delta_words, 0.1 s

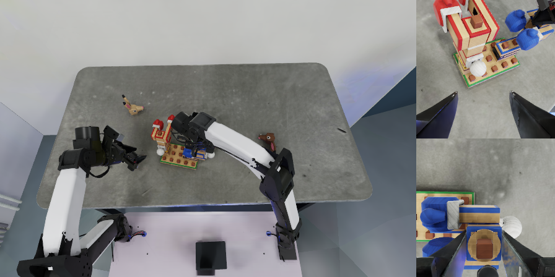R -22 781 387, 4 97 25, 98 1 -21, 31. L -241 724 334, 54 73 42, 77 -22 -61, 53. Camera 918, 0 88 48, 100 0 0

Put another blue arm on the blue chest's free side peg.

R down 2 tipaway 0 close 31 L tipaway 0 open 1
